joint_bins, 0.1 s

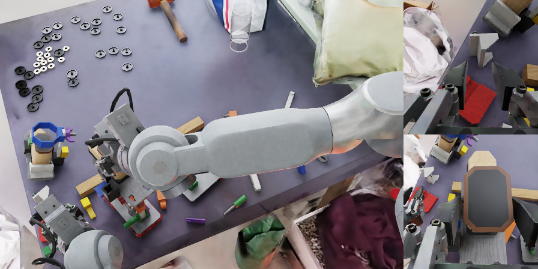R joints 23 64 -64 99 126 -22 61, 594 37 264, 60 20 -77, 30 -95 -1, 53. L joints 52 -89 -16 -91 -25 38 -43, 619 216 90, 76 27 -59, 35 -94 2, 29. Camera 107 52 1030, 50 -23 -84, -42 -91 0

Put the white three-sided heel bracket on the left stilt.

130 127 128 130 130 128 129 136 120 130 133 137 120 124 119 72
